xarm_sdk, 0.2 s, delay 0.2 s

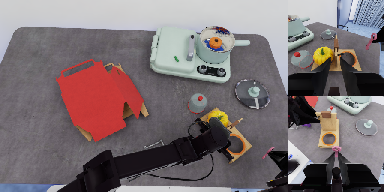R 162 -471 119, 57 37 -73, 55 -83 1, 9. L 247 -317 116, 47 -73 -49, -84 -54 1, 26. Camera 0 2 850, 48 -4 -88, -2 -100 3
right.set_servo_cartesian([162.0, -471.2, 118.6, 179.4, -43.3, 34.1])
right.set_gripper_position(86)
left.set_servo_cartesian([247.2, -316.9, 116.0, 179.3, -60.6, -56.5])
left.set_gripper_position(255)

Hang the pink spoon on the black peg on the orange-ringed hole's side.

right.set_servo_cartesian([165.9, -455.5, 127.7, 179.3, -45.0, 34.1])
right.set_gripper_position(0)
left.set_servo_cartesian([247.9, -277.7, 145.1, 179.6, -60.8, -56.6])
left.set_gripper_position(260)
